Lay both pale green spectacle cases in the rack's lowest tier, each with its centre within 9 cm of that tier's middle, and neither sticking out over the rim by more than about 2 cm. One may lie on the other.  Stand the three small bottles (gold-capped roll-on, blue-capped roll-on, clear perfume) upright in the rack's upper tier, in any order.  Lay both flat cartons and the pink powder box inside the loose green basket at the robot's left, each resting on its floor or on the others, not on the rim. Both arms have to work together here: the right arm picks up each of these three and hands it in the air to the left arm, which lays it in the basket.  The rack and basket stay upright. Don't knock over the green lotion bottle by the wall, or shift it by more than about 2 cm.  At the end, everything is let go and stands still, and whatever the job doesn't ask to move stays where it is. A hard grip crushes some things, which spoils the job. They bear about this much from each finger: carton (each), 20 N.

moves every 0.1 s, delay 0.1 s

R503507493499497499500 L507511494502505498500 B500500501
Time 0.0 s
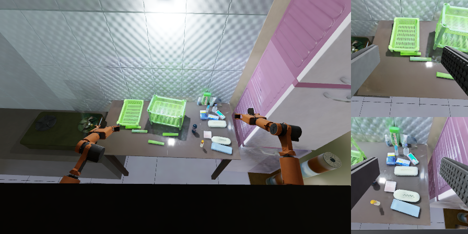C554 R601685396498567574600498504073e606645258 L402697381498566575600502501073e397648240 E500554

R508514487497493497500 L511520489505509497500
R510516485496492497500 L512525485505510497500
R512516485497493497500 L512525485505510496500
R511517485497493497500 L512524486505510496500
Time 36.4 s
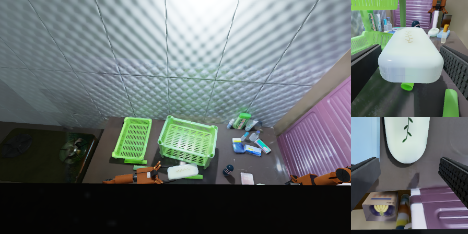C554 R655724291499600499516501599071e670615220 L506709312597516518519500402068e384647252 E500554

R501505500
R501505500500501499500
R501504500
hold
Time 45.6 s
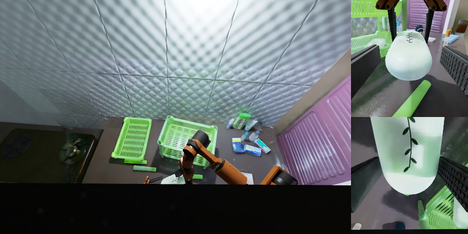C554 R517712306500600498465502594066e585645272 L496705296591514539540498408071e379644220 E500554

L504504502
L504504502
L503503502
L503503502
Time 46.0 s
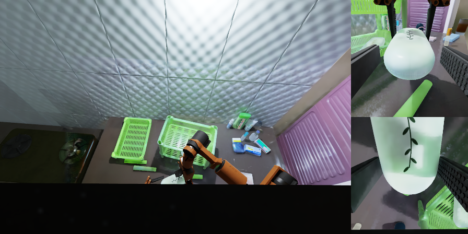C554 R517712306500600498465502594066e585645272 L497707297591514539540499408071e381645221 E500554

L503504501
L503503501
L502502501500500500494
L501501501500500500494
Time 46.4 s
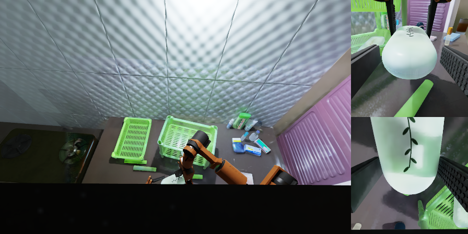C554 R517712306500600498465502594066e585645272 L498708298591514539540499408071e383646221 E500554

L500500500500500500489
L500500500500500500489
L500500500500500500494
L500500500500500500494
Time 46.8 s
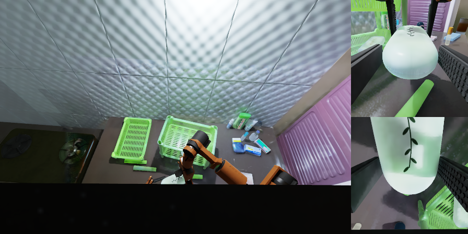C554 R517712306500600498465502594066e585645272 L498708298591514539540499408066e383646222 E500554

L500500500500500500494
L500500500500500500504
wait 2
R500501500500499500514
R500501500500499500507
R500500500500500500506
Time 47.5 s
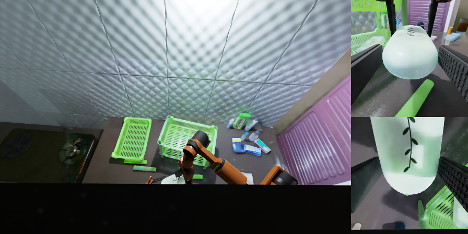C554 R517712306500600498465502594068e585645272 L498708298591515539540499408066e383646222 E500554

hold
hold
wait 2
R501485500
R501470500
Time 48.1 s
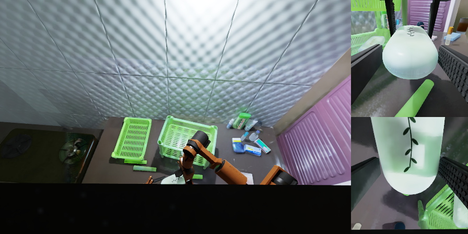C554 R517711306500600498464502593071e585645272 L498708298591515539540499408066e383646222 E500554

R501478501500501500500
R513486500500508500500
R524484499500515501500
R530487499500517501500 L504501509500504500500
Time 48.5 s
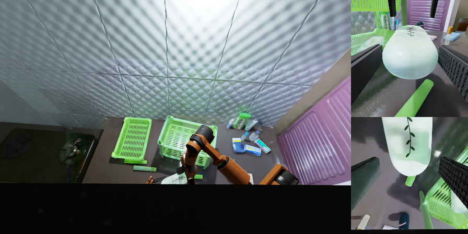C554 R521701306499600498472501596071e586645273 L498708298591515539539499408066e383646223 E500554

R532491499500517500500 L509501517500508500500
R532492499500518500500 L511500523501509501500
R532492499500518500500 L511501523501510501500
R532491499500518500500 L507500517501507500500
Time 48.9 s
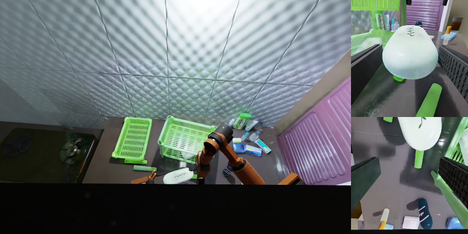C554 R534697306498600499499501600071e594647268 L502709305595515529529499404066e382647236 E500554

R532491499500518501500 L504500511501504500500
R532492499500517501500 L504501507500503501500
R532493500500517501500 L504501506500503501500
R532495504501517501500 L504500508501503500500
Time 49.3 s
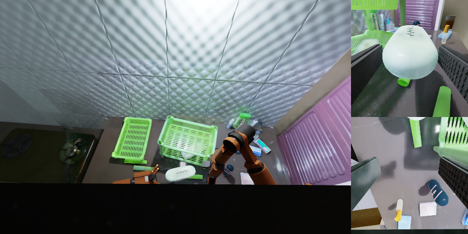C554 R548693306497600500526501597071e601649262 L504709309596516523523500403066e382647247 E500554

R533496506502516501500 L504500508500503500500
R532498508502514502494 L502500505
R532499510502513502494
R531500512503512502493
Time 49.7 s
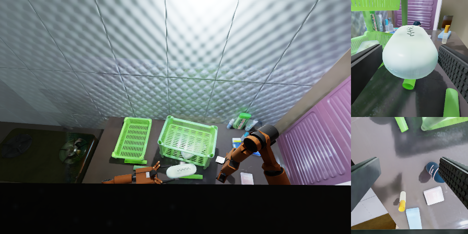C554 R562691309495600503548500588068e609649256 L505709312597516520520500402066e383647253 E500554

R530502514503511503500
R530503515503510503500
R530503515504510503500
R529504516504509503500
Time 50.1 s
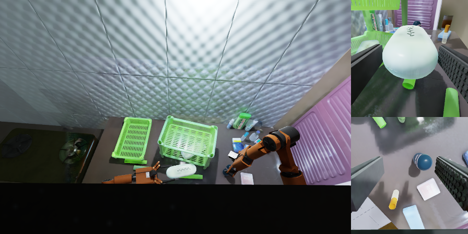C554 R575691315491599510561498579064e617648251 L505709312597516520520500402066e383647253 E500554

R528505517504508503500
R527506518504508503500 Le504502496
R527506518504508503500 Le504502496
R526506519505507503500
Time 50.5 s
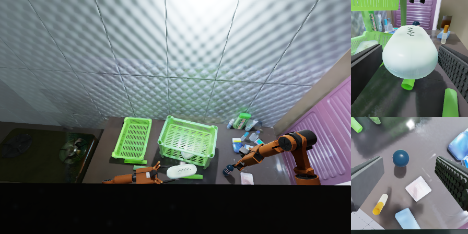C554 R587693323488598517571496570064e624647245 L505709312597516519519500402066e384647252 E500554

R526506519505507503500
R527506518504507503500
R527506518504507503500
R526506519505507503500
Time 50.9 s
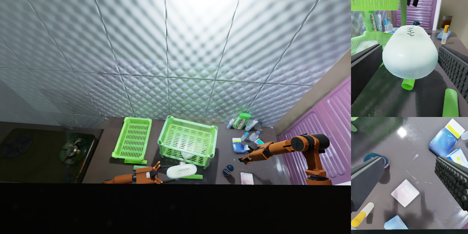C554 R598696331486596525579495562064e629645241 L505709312597516519519500402066e384647252 E500554

R527506520505507503500
R527507519504507503500
R526506519504507503500
R526506519505507503500
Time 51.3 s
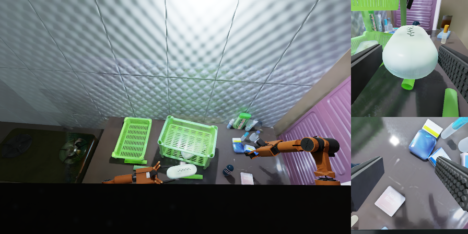C554 R610699340485593533585495552064e632644238 L505709312597516519519500402066e384647252 E500554

R526506519505507503500
R526506518504507503500
R526506519504507503500
R526506519505507503500
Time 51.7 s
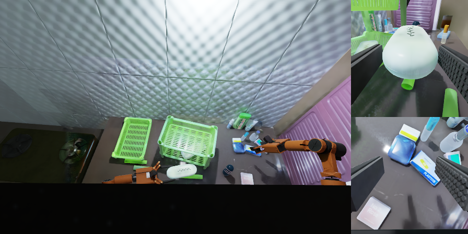C554 R621701348484590541590496543064e634643238 L505709312597516519519500402066e384647252 E500554

R526505519505507503500
R527505519505507503500
R526505520505507503500
R515503511502504502500
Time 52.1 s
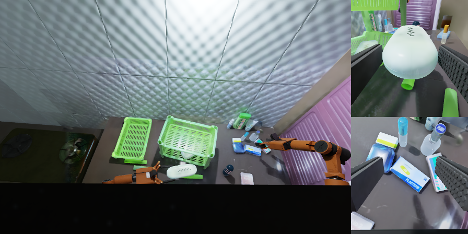C554 R633704356485586549595497533064e634643238 L505709312597516519519500402066e384647252 E500554

R512503509502503502500
R516504512503504502500
R516504511502504501500
R508502507
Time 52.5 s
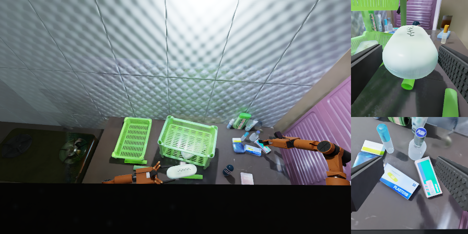C554 R639706361486583553596499527064e635643240 L505709312597516519519500402066e384647252 E500554

R503505506501501501500
R502508507
R502508506
R500505505
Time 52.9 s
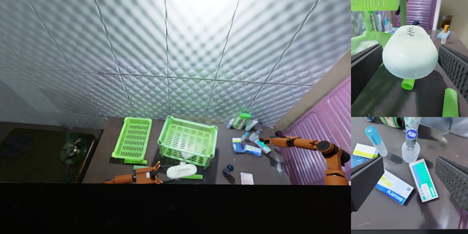C554 R642708364486583555597499525064e634643243 L505709312597516519519500402066e384647252 E500554

R500504504
R500504503
R500504503501501500500
R501504503
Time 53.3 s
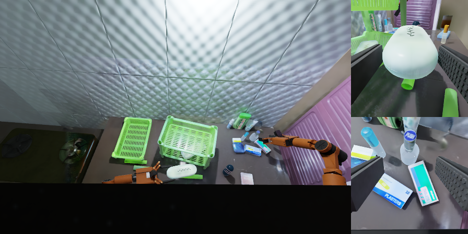C554 R642709366486582555597500525064e634643244 L505709312597516519519500402066e384647252 E500554

R500504503
R500503503
hold
hold
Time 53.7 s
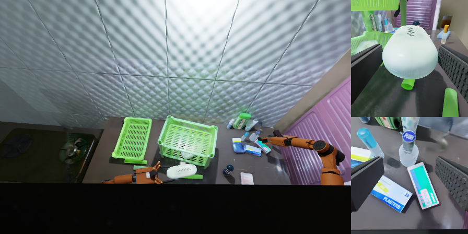C554 R642711367487582556597500524064e633643245 L505709312597516519519500402066e385647251 E500554

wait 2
R499503502 L506500512500495500500
R498506503500501501500 L511501524500489500500
R497513509 L514501527500488500500
R497520514 L515501528500488500500
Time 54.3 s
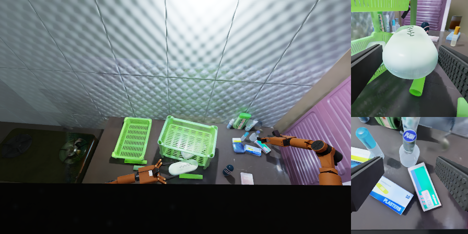C554 R642713368486582556597500523064e632643247 L509709318595516528529500404066e389649249 E500554

R496523515 L518500527500489500500
R496524516 L519500526499489499500
R496521516500500500494 L519501526499490499500
R496519515500500500494 L519501525499491499500
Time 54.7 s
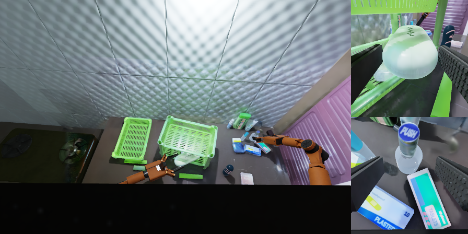C554 R640723374487582555597500523063e629644254 L516709330589515544544500410066e402651245 E500554

R497516512500500500491 L517503523499493500500
R498514510500500501495 L516505521499495500500
R499507506500500500489 L514506520
R499501502500501500489 L514507519499498501500
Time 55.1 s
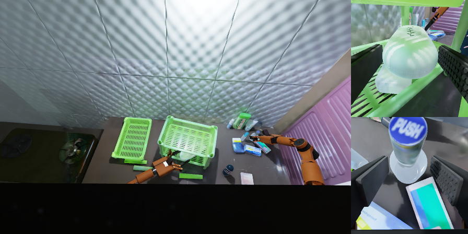C554 R639730379486582555597500524052e627643260 L523712339584516552553498415066e415652246 E500554

R500500500500500500489 L510508516
R500500500500500500489 L506509512500501501500
R500500500500500500489 L504509510e505496522
R500501500500500500489 L502509509500501501500
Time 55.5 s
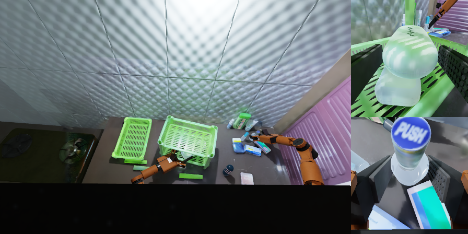C554 R639730379486582555597500524041e627643261 L527716345583518552553498415066e422650254 E500554

R498486502500500500489 L501505505499501501514
R496470504500500500494 L501501502500500500508
R497477503500500500494 L500500500500500500506
R496477501500500500494 L500500500
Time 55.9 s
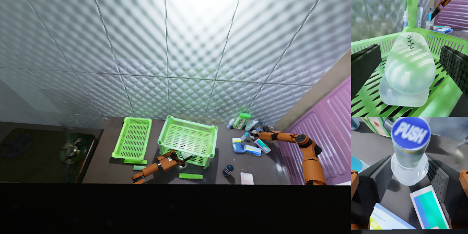C554 R638722381486582556597500523040e627643260 L527717347584519551552498415070e422649259 E500554

R493470499500500500504
R493469498
R491470495 L495496497
R488470492 L489493493
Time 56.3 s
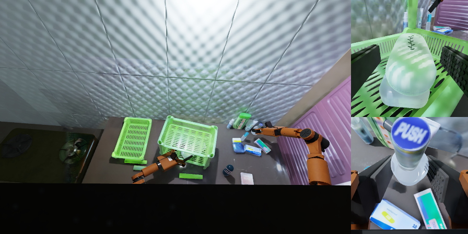C554 R635709381486582556597501523040e628643258 L527716348584518552553498415071e421650258 E500554

R488471490 L487493491
R493482494 L492495494
R494483494 L493496492
R490474492 L490495488
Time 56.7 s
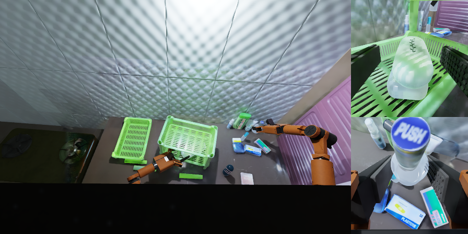C554 R630699377486582556597500524040e629643255 L522713345584518552553498415071e415651253 E500554

R488470491 L489493487501500499500
R493482494 L493497491
R491483494 L493497490
R485475492 L491494485500501499500
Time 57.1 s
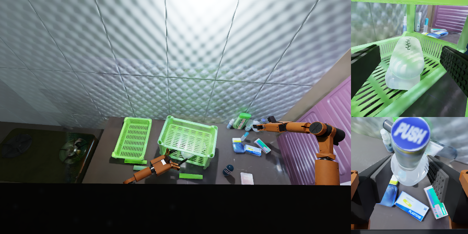C554 R626688374486582556597500524040e629644254 L519711340584517552553499415071e410652247 E500554

R483473491 L490495482e482500488
R490484494 L494498489
R487485495 L493498489501503499500
R480479492 L490498483501505499500
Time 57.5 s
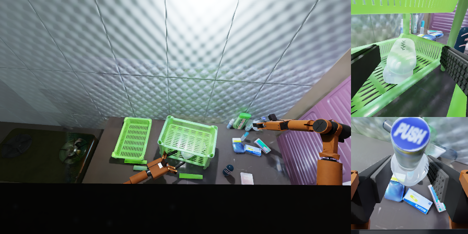C554 R621679371487582555597500523040e629644254 L516709334585516550551499414071e403652243 E500554

R479478493 L489498482501505500500
R478481493 L488499479501508502500
R475482493 L485501474500511504500
R472484493 L486501473497508509500
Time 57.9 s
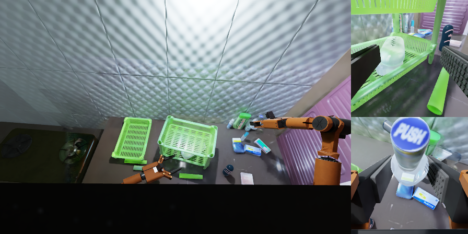C554 R611670367486582555597500523040e626644256 L510708325589517541542499409071e393650243 E500554

R471485494 L488499475495504514500
R470487494 L489499476494503516500
R470489495 L490499477494502516500
R469490495 L490498478495501517500
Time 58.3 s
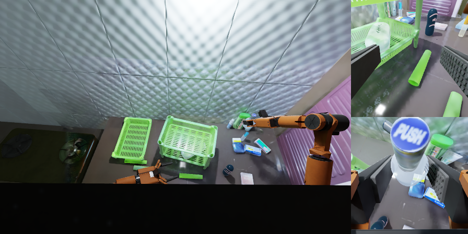C554 R599664364486582555597500523040e620645260 L506708314587537533536499407071e376645247 E500554

R469489495 L490499479495501517500
R468490494 L490497479495502516500
R469490495 L491498478492501516500
R469490495 L495499482492499511500
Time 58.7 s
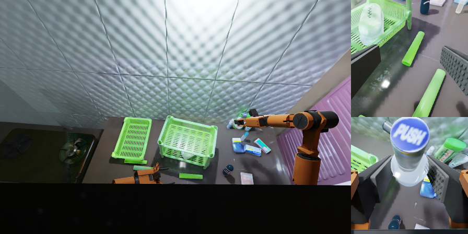C554 R585660362486582555597500523040e612646264 L502706306575560528533502406071e369641253 E500554

R469490495 L497500490497500506500e509506488
R469490495 L497499492498500505500e510507486
R469490495 L497500491498500505500
R468490495 L498499492498501505500
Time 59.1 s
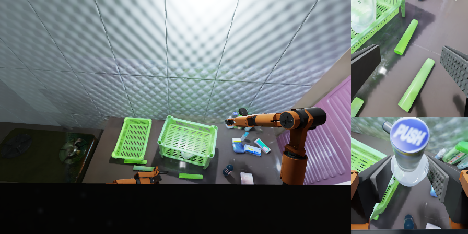C554 R572655360486582555597500523040e603646268 L500706301568570524534500406071e373643249 E500554

R468490495 L498499492498500506500e515508487
R468489495 L499499496499500503500e516509478
R468489494
R469490494
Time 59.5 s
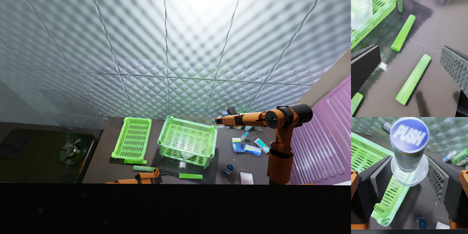C554 R559651357486582555597500523040e593645272 L500705299564574523533501406071e378646244 E500554

R469490495 Le510505483
R468492496e481494509 Le514506478
R466494496e481495508
R467499496 L499501499
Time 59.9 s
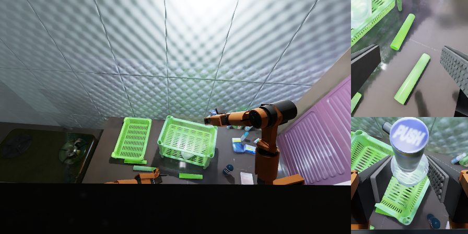C554 R545647355486582556597500523040e584643275 L500705298564574522533500406071e381647240 E500554

R467503498 L499500500e514505480
R468509500 Le517506475
R470514501
R474519502
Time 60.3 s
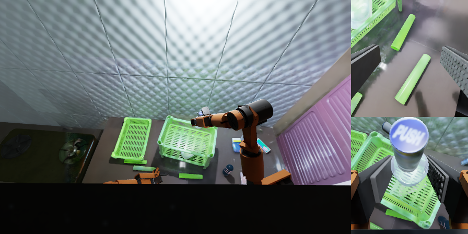C554 R531649355486582556597500523040e576642275 L500705299564574523533500406071e383648236 E500554

R476522503e501502497
R479525504e505503498 Le515504482
R482527505 Le516504482
R483528505
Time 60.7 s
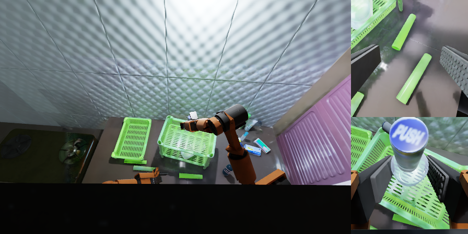C554 R521659356486582556597500524040e575642273 L500705299564574523533501406071e386648233 E500554

R482528505
R484528504
R486529504e505502500 Le511502488
R491531503e509503500 Le512502488
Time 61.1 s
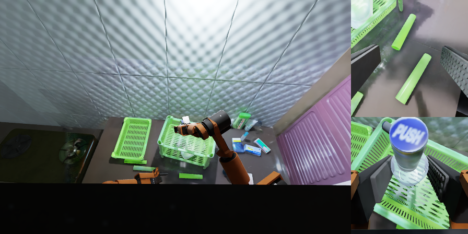C554 R514671358486582555597501523040e575644270 L500705299564574523533501406071e387649231 E500554

R496528502
R498519500
R499516500
R499516500
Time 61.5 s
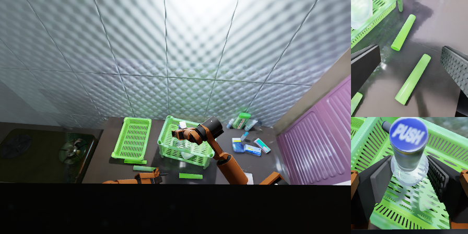C554 R512681359486582556597500524040e577645268 L500705299564574523533500406071e389649229 E500554

R500515499 Le508501493
R500511500e507501502 Le508501493
R501508500e507501504
R501507500
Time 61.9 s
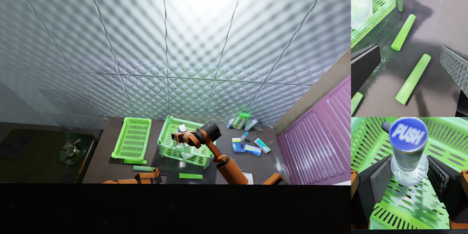C554 R512687359486582555597500523040e579646267 L500705299564574523533500406071e391649227 E500554

R500506501
R500505500
R500505500
R500505501
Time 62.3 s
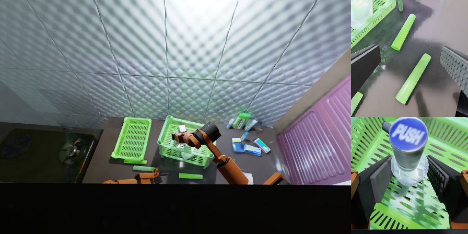C554 R512689359486582556597500524040e580646267 L500705299564574523533501406071e391649227 E500554

R500505500 Le506501495
R500504500 Le506501495
R500502500e504500504
Re504500505
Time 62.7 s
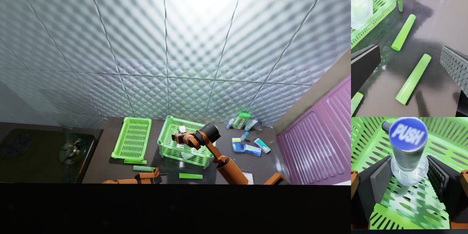C554 R512690359486582556597500524040e580646267 L500705299564574523533501406071e392649226 E500554

hold
hold
hold
R500500500500500500523
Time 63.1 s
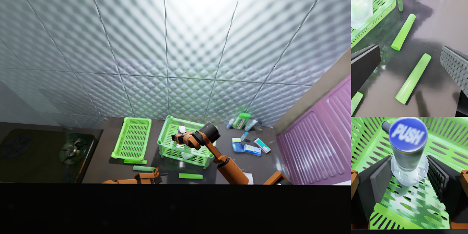C554 R512690359486582556597501524040e581646268 L500705299564574523533501406071e392649226 E500554

R500501500500500500523
R500501500500500500517
hold
hold
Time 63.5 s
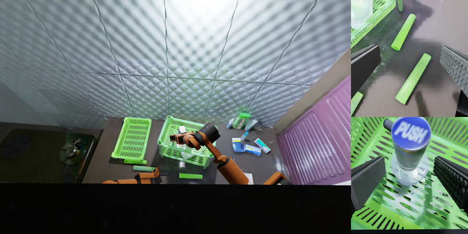C554 R512691359486582556597500524061e581646268 L500705299564574523533501406071e392649225 E500554

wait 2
R502487491
R504474482
R505466479
R506461479
